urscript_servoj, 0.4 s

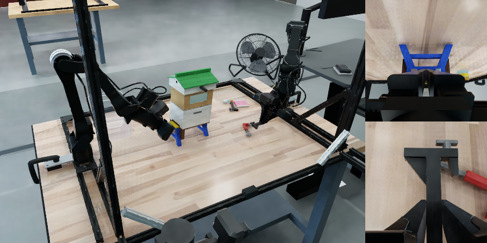R joints 45 66 25 -27 22 38, -109 -263 61, 3 53 -85, 100 2 5, 11. L joints 0 86 23 24 -5 -4, 12 116 64, 8 -77 -64, 99 10 0, 0. Camera -937 524 731, 76 -38 -52, -44 -90 0
servoj([0.7821, 1.1507, 0.4374, -0.4786, 0.3870, 0.6674]) # right
rq_move(221) # right
servoj([-0.0051, 1.5082, 0.3963, 0.4169, -0.0847, -0.0731]) # left
rq_move(255) # left

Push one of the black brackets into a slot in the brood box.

servoj([0.3107, 1.2014, 0.5607, -0.4226, 0.2225, 0.2373]) # right
rq_move(255) # right
rq_move(254) # left
